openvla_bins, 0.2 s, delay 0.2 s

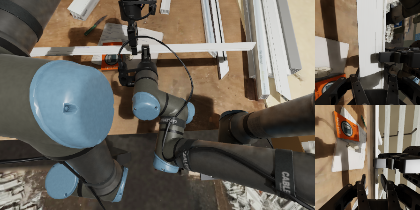R -47 -215 594, -7 -74 67, 0 -67 -74, 44. L -94 -229 605, 1 76 64, 7 64 -76, 63. Camera 728, 3 -29 -96

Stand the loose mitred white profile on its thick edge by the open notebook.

128 127 129 128 128 128 128 128 128 128 128 128 128 69
